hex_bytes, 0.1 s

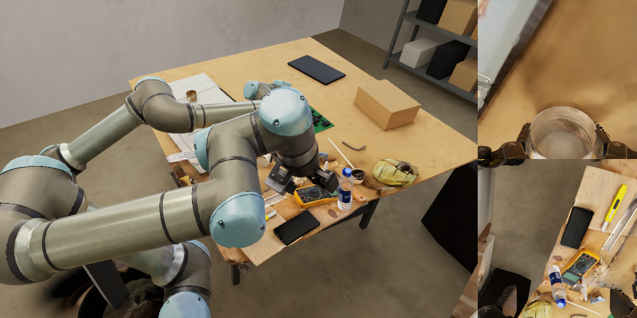R 159 567 519, 30 89 35, -76 0 65, 88. L 105 960 1000, -20 87 -46, 92 1 -39, 58. Camera 993, 0 69 72, 100 0 0

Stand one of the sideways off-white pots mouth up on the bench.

8008008008008008000007D77FE7C5800800800CBB
